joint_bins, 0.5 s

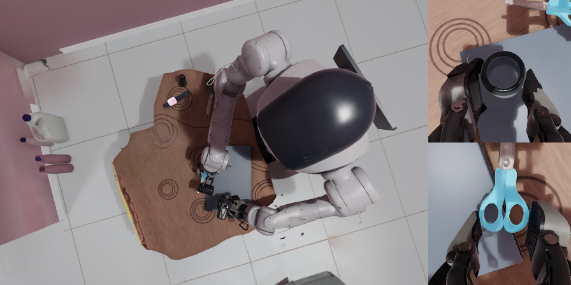R joints -64 -79 39 -92 -77 8 79, 363 -7 77, 28 14 -95, 68 -73 9, 47. L joints 98 -68 -81 -108 74 -31 -37, 365 152 126, 53 -52 -67, -71 -71 0, 38. Camera 301 -39 1398, -3 -5 -100, -87 50 0

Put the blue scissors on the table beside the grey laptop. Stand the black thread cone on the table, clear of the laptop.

156 130 121 157 147 95 111 4 97 118 127 155 124 135 119 52
